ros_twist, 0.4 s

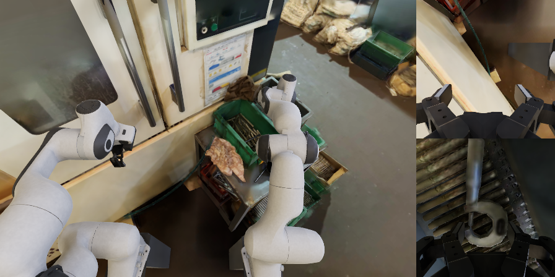R 769 -465 56, 5 -5 -100, 17 -98 6, 58. L 331 304 314, 2 -1 -100, -100 0 -2, 85. Camera -84 -48 1138, 53 0 -85, 2 -100 1

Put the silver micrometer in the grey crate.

right_twist: {linear: {x: 0.000, y: -0.002, z: -0.001}, angular: {x: -0.01, y: 0.00, z: 0.00}}
right_gripper: {position: 0.018}
left_twist: {linear: {x: 0.000, y: 0.000, z: 0.000}, angular: {x: 0.00, y: 0.00, z: 0.00}}
left_gripper: {position: 0.085}
